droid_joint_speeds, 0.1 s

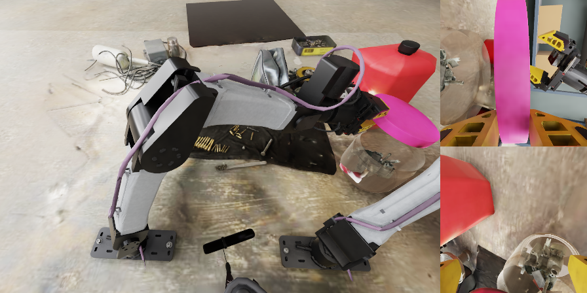R joints -61 117 122 -82 -23 20, 265 -570 213, 44 1 -90, -88 -21 -43, 80. L joints -61 119 91 12 20 -84, 248 -332 224, 14 -96 -26, 3 -26 97, 21. Camera -107 5 553, 61 4 -79, 5 -100 -1

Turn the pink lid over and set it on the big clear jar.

[0.00, 0.05, 0.08, -0.08, 0.00, 0.07, 0.15, -0.08, 0.32, 0.58, -0.35, 0.01, 0.02, 1.00]
